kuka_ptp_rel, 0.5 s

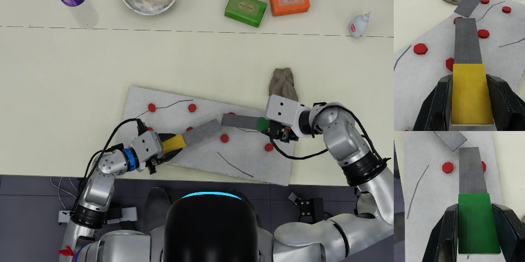R joints -39 -70 25 -17 34 43 61, 256 -133 103, 13 60 -79, 96 -26 -4, 31. L joints 4 41 -2 -28 -18 25 -52, 222 73 56, 37 -83 -42, -91 -42 2, 31. Camera 76 23 921, 20 0 -98, 0 -100 0

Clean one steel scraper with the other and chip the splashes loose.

R: PTP_REL {A1 -4.87, A2 4.68, A3 -2.53, A4 -14.88, A5 8.03, A6 19.81, A7 -10.25}
R: GRIP(0.0)
L: PTP_REL {A1 -0.04, A2 0.01, A3 -0.04, A4 0.06, A5 -0.02, A6 -0.13, A7 0.02}
L: GRIP(0.0)
